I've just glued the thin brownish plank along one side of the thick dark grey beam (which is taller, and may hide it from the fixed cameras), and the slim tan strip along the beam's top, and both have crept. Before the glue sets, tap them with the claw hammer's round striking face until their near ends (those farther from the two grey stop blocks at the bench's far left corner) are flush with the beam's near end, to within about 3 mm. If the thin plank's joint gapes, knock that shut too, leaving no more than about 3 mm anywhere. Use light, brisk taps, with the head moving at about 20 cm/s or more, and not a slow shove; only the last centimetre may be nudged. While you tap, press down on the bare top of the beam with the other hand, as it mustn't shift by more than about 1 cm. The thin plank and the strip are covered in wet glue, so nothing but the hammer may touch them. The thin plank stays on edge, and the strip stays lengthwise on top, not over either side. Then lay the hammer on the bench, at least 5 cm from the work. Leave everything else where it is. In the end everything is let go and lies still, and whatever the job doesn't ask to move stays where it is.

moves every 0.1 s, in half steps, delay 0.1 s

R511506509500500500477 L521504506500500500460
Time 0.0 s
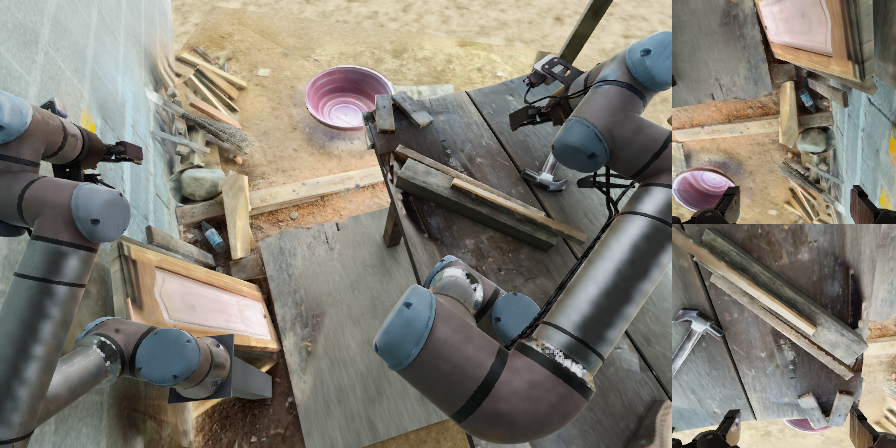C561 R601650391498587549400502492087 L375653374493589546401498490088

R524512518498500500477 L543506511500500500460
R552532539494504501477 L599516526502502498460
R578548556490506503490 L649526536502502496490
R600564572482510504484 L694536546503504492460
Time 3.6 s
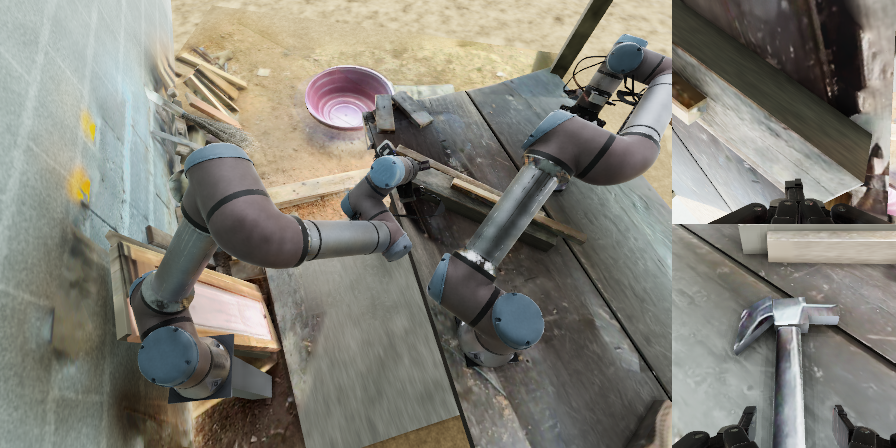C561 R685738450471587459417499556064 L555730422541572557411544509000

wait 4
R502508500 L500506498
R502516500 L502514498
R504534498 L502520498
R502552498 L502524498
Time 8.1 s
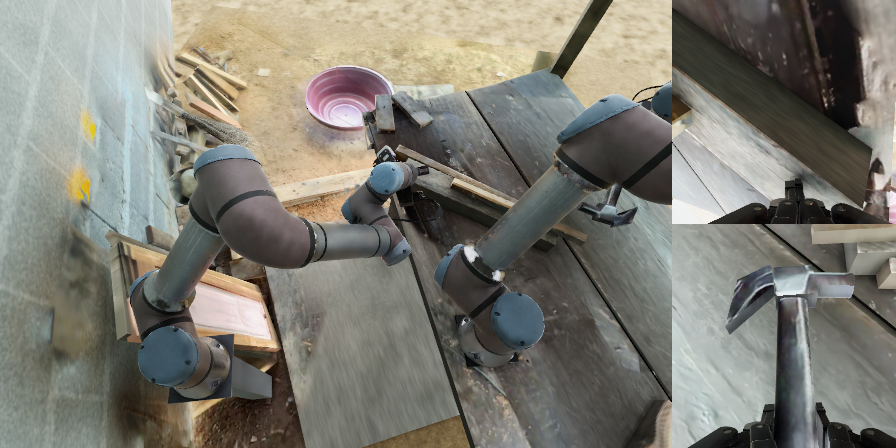C561 R708723406494597477413507550035 L555735422541571557411545509000

R523428319529486467490 L500506500
R500444327525488473490 L500506500
R483464363518492480490 L500506500
R475480396511494487490 L500506500
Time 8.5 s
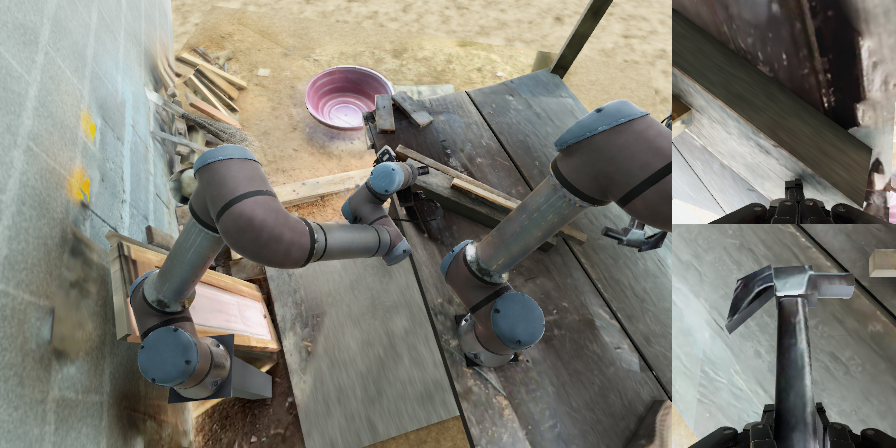C561 R712714384508599489412512546035 L555735422541571557411545509000

R479490434507498491490 L498506500
R484494462 L498506500
R492496481 L498506500
R495496490 L498506500
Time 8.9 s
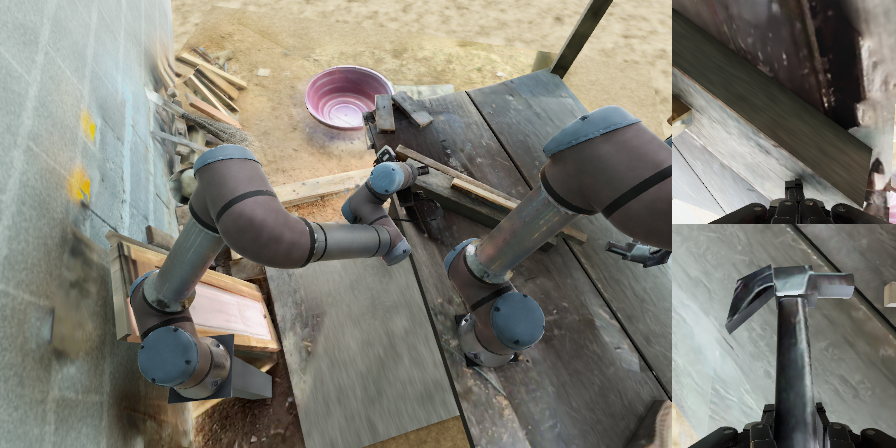C561 R710713374513599493412514545035 L555735422541571557411545509000

R500496496 L500506500
R500496498 L500506498
R500496500 L500506500
R500496500 L498506500
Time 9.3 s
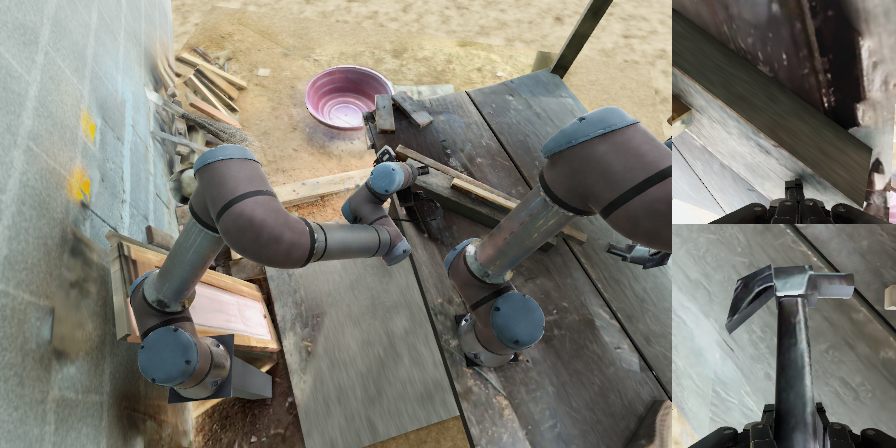C561 R709713373513599493412515545035 L555735422541571557411545509000

L498506500
L498506500
L498506500
L500506500
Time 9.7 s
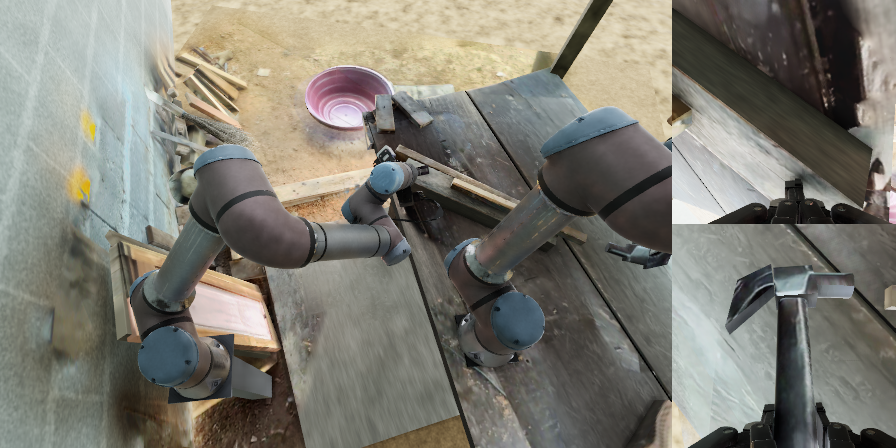C561 R709712373513599493412515545035 L555735422541571557411545509000

L500506500
R502514500498498502490 L500506500
R502528502 L498506500
R502528502 L498506500
R502524502 L498506500
R409516566 L498506498
R317508630 L500506498
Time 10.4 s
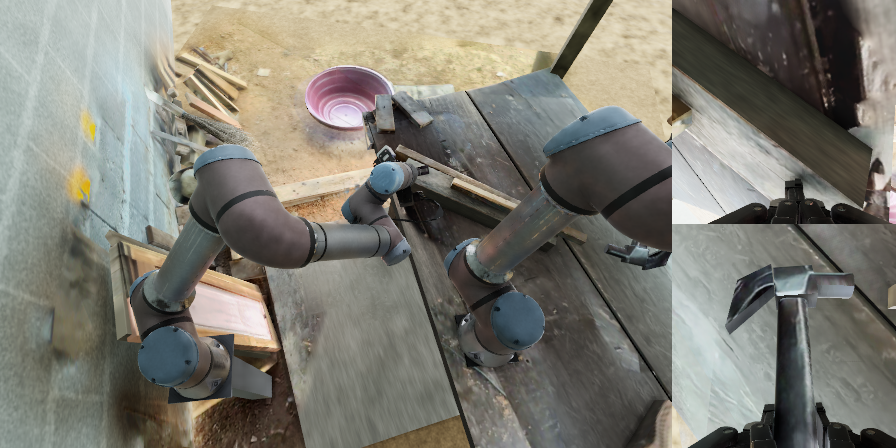C561 R709715374513599493412515544035 L555735422541571557411545509000

R407504572 L500506498
R527500491 L498506500
R573500448 L498506500
R577500433 L498506500
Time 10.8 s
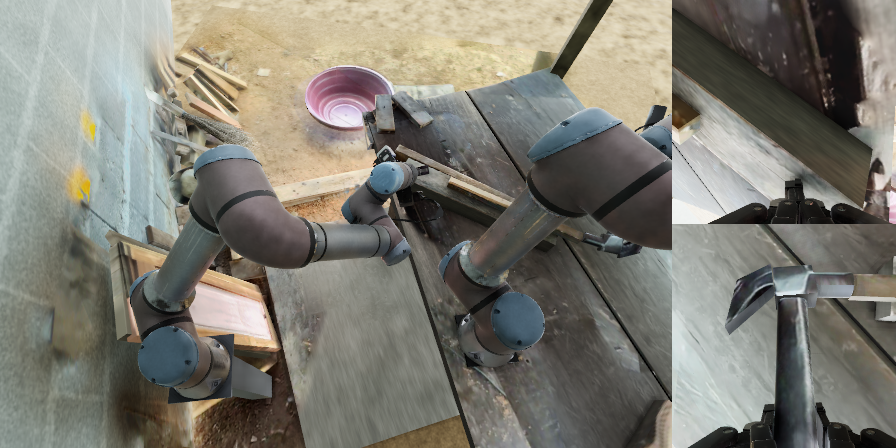C561 R699716382513599493411514544035 L555735422541571557411545509000

R463496514 L498506500
R345494597 L498506500
R421496555 L500506500
R533498484 L500506498
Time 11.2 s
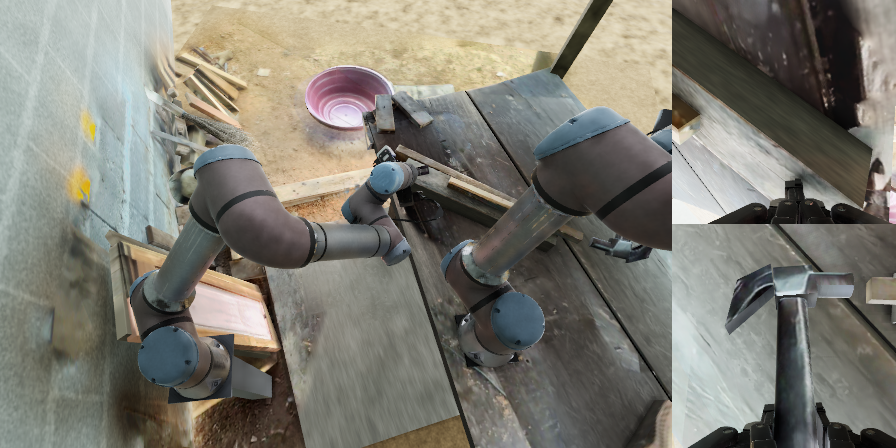C561 R699716382513599493411514544035 L555735422541571557411545509000

R575498446 L500506500
R580500435 L498506500
R463496516 L498506500
R345494597 L498506500
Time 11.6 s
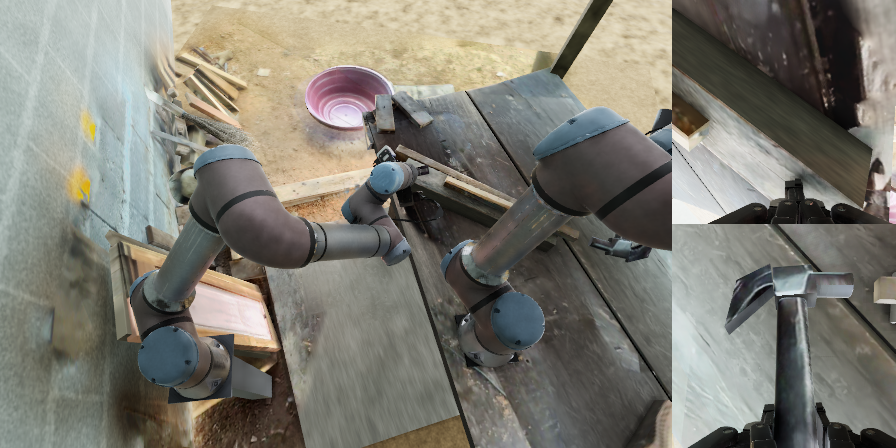C561 R702716379513599493411514544035 L555735422541571557411545509000

R421496555 L498506500
R531496485 L498506498
R573498446 L500506498
R580498435 L500506498
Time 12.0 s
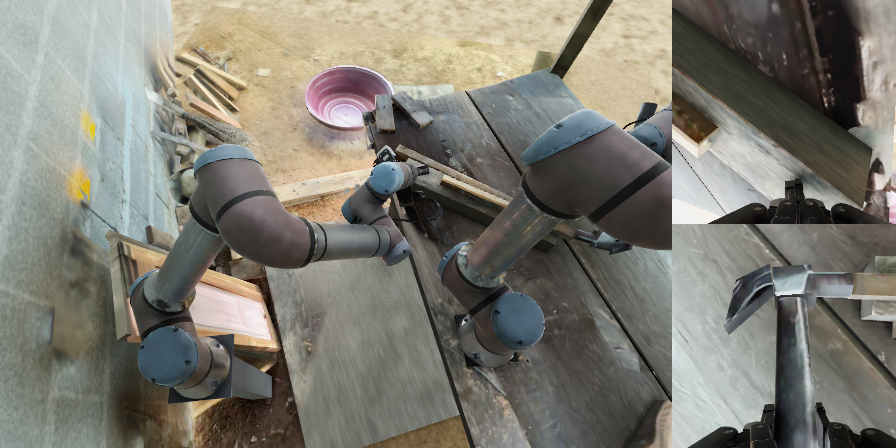C561 R694716385513599493411514544035 L555735422541571557411545509000

R463496516 L498506500
R347494597 L498506500
R423496554 L498506500
R533498484 L498506500
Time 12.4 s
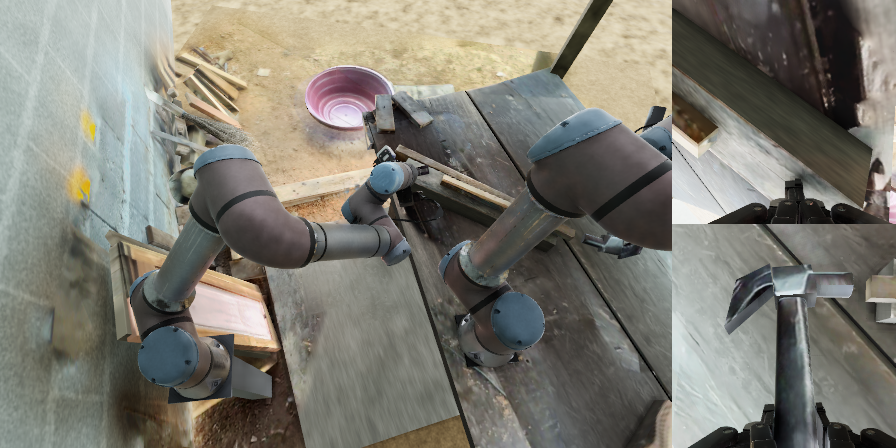C561 R694716385513599493411514544035 L555735422541571557411545509000

R573500446 L498506500
R578500435 L500506498
R462496516 L500506500
R346492599 L500506500
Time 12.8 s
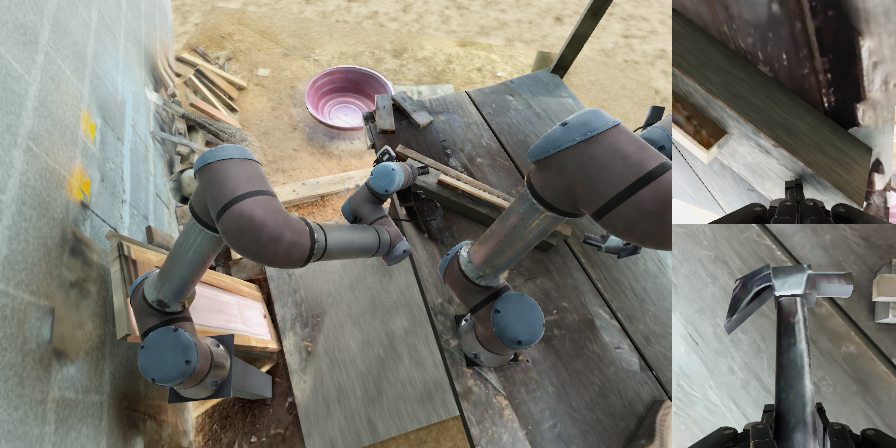C561 R697716382513599493411514544035 L555735422541571557411545509000

R421496555 L498506500
R533498484 L498506500
R575500446 L498506500
R579500433 L498506500
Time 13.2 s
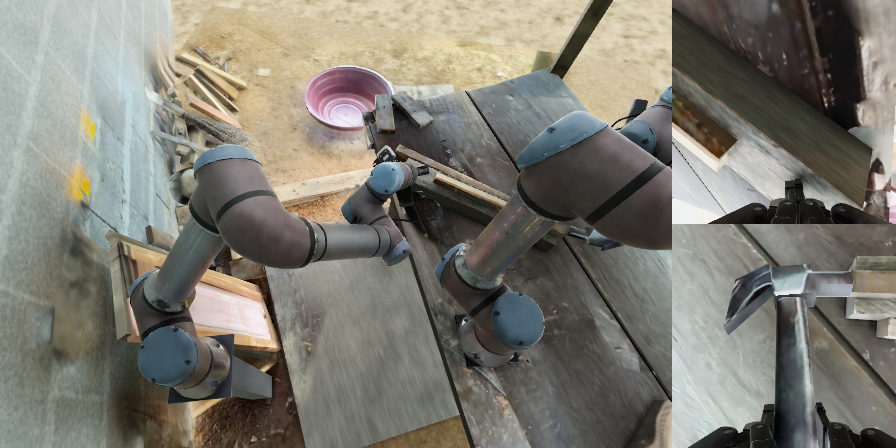C561 R689716388513599493411514544035 L555735422541571557411545509000

R553498452 L498506498
R525498471 L500506498
R512498485 L500506498
R505498493 L498506500
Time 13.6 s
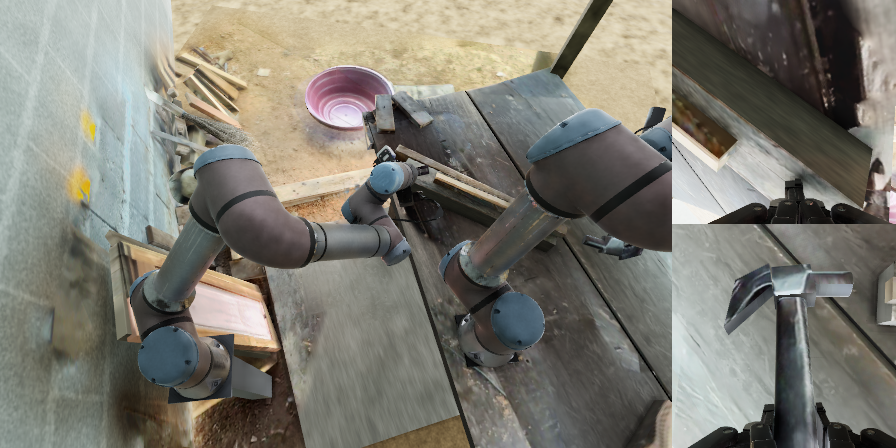C561 R697716381513599493411515544035 L555735422541571557411545509000

R502498496 L498506500
L498506500
L498506500
L498506500
L500506498
L500506498
L500506500
L498506500
L498506500
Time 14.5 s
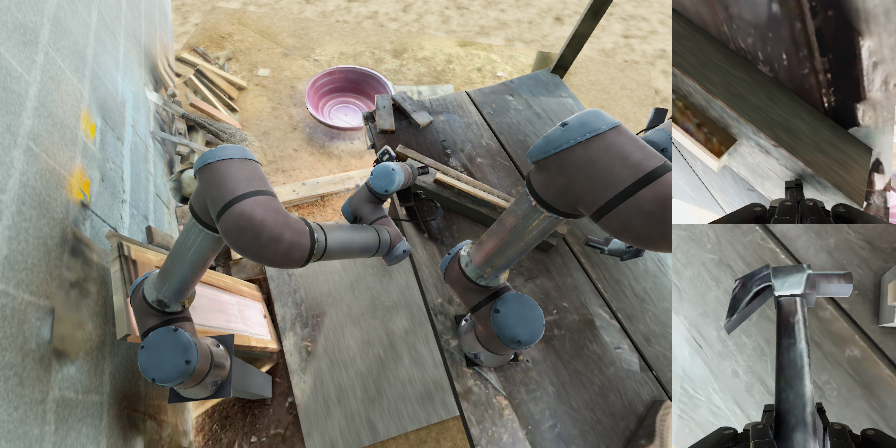C561 R697715381513599493411515544035 L555735422541571557411545509000

R408498558 L498506500
R317496614 L498506500
R408498562 L498506500
R529500487 L500506500
R579502453 L500506498
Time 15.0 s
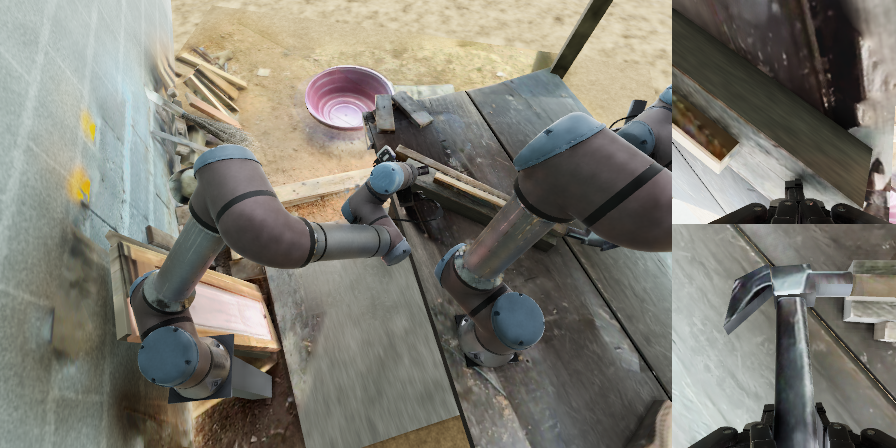C561 R685715389513599493411514544035 L555735422541571557411545509000

R589502448 L500506498
R563502465 L498506498
R534502482 L498506500
R517500492 L498506500
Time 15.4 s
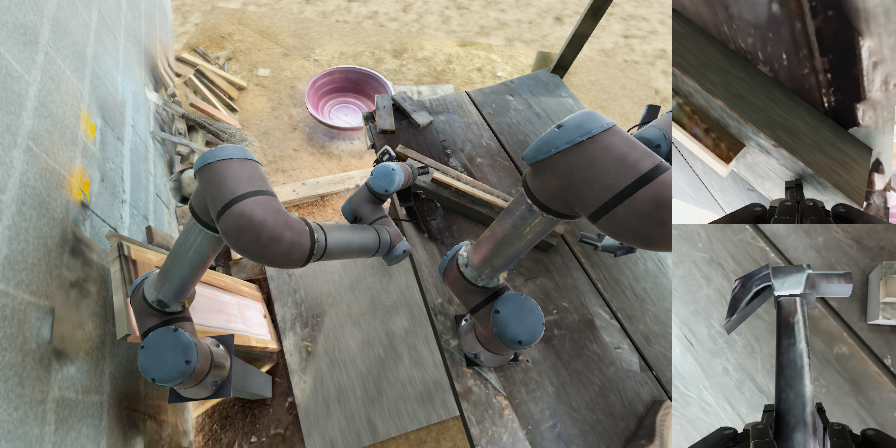C561 R694715383513599493411514544035 L555735422541571557411545509000

R510500497 L498506500
R506500499 L498506500
L498506500
L500506500
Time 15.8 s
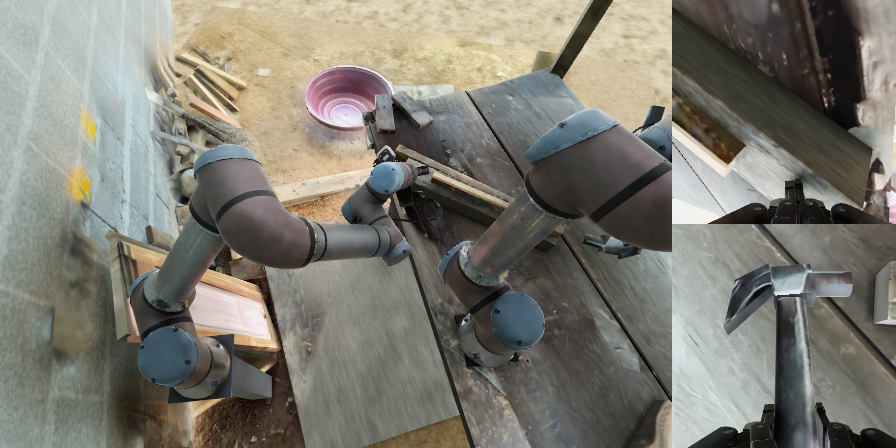C561 R696715382513599493411515544035 L555735422541571557411545509000

L500506498
L500506498
L498506498
L498506500
L498506500
L498506500
L498506500
L498506500
R495482507500498502490 L500506498
R489464513 L500506498
R460440542496484502490 L498506500
R433420570494472503490 L498506500
